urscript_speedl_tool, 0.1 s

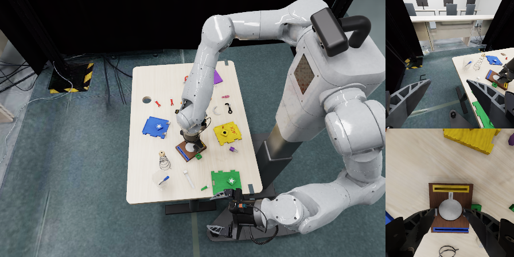R -15 1039 513, 0 100 0, 61 0 -79, 64. L 60 830 167, -79 59 14, 17 -1 99, 79. Camera 1071, 0 86 50, 100 0 0

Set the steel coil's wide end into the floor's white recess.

speedl(in_tool([0.000, 0.000, 0.000, 0.00, 0.00, 0.00]), a=5) # right
rq_move(164) # right
speedl(in_tool([0.000, 0.000, 0.000, 0.00, 0.00, 0.00]), a=5) # left
rq_move(0) # left
